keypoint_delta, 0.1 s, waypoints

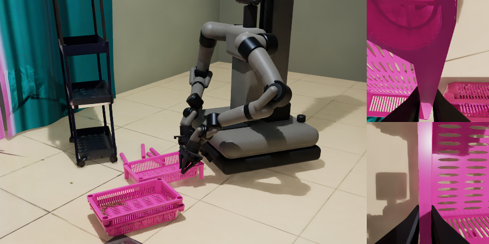R 20 811 1788, 6 94 -33, -88 -10 -46, 12. L -3 806 1618, -42 88 -22, 48 1 -88, 13. Camera 881, 0 34 94, 100 0 0

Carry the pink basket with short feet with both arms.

R503505500499499498520503509 L505509503499501510511501487
